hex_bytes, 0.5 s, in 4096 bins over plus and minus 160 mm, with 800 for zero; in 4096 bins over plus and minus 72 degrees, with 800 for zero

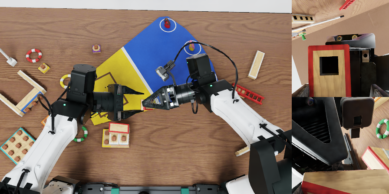R 26 698 247, -96 22 -19, 14 93 35, 63. L 2 691 246, 93 35 13, 0 -36 93, 47. Camera 893, 3 93 36, 100 -3 0

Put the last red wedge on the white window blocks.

85978D9AC6EA7655FCC789818BC4A1747869781842
